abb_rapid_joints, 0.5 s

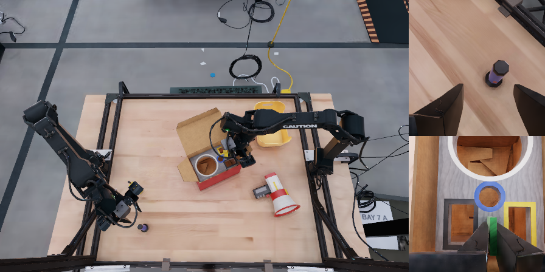R joints -11 96 72 -46 -14 -34, 31 -83 126, -16 38 -91, 90 43 1, 5. L joints -50 62 36 -29 -6 -8, -201 266 117, -37 -45 -81, -77 64 -1, 44. Camera -299 -2 1032, 41 2 -91, 0 -100 -2
T_ROB_R: MoveAbsJ [-10.9,95.9,71.9,-45.7,-13.5,-33.6], vmax, fine, tool0;
T_ROB_R: g_MoveTo 5.0;
T_ROB_L: MoveAbsJ [-49.5,61.6,36.1,-29.3,-6.1,-8.2], vmax, fine, tool0;
T_ROB_L: g_MoveTo 44.2;

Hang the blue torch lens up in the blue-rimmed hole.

T_ROB_R: MoveAbsJ [-10.8,96.3,71.5,-45.2,-13.4,-33.5], vmax, fine, tool0;
T_ROB_R: g_MoveTo 0.0;
T_ROB_L: MoveAbsJ [-51.7,63.9,35.6,-27.5,-6.0,-8.7], vmax, fine, tool0;
T_ROB_L: g_MoveTo 45.2;
